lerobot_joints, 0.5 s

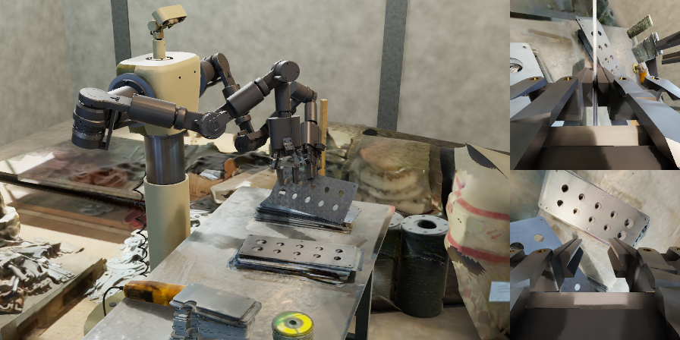R joints -18 116 66 -49 7 120 93, 466 -59 249, 13 -12 -98, -84 -55 -4, 35. L joints -116 -98 100 -110 -40 103 -13, 491 138 197, 23 -74 -64, -44 -66 61, 4. Camera 948 -1674 900, -32 88 -34, 94 34 0
{"right_j1.pos": -17.7, "right_j2.pos": 115.7, "right_j3.pos": 65.7, "right_j4.pos": -49.0, "right_j5.pos": 7.0, "right_j6.pos": 119.7, "right_j7.pos": 92.8, "right_grip.pos": 46, "left_j1.pos": -116.2, "left_j2.pos": -98.4, "left_j3.pos": 100.4, "left_j4.pos": -109.6, "left_j5.pos": -40.3, "left_j6.pos": 103.1, "left_j7.pos": -13.5, "left_grip.pos": 5}

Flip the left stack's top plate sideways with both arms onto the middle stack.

{"right_j1.pos": -18.0, "right_j2.pos": 115.4, "right_j3.pos": 65.6, "right_j4.pos": -49.1, "right_j5.pos": 7.1, "right_j6.pos": 119.9, "right_j7.pos": 92.7, "right_grip.pos": 45, "left_j1.pos": -124.4, "left_j2.pos": -102.3, "left_j3.pos": 128.6, "left_j4.pos": -104.8, "left_j5.pos": -31.2, "left_j6.pos": 102.2, "left_j7.pos": -17.5, "left_grip.pos": 0}
